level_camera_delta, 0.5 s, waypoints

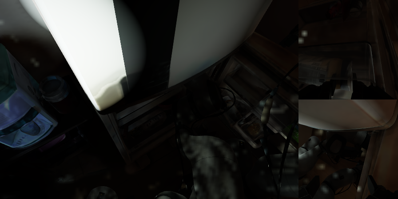R 405 407 415, -56 75 -34, 48 63 61, 89. L 349 785 434, 61 78 13, -35 13 93, 34. Camera 906, 0 87 49, 100 0 0

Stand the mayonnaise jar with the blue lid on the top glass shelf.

R500500500500500500501 L498499503499499504500
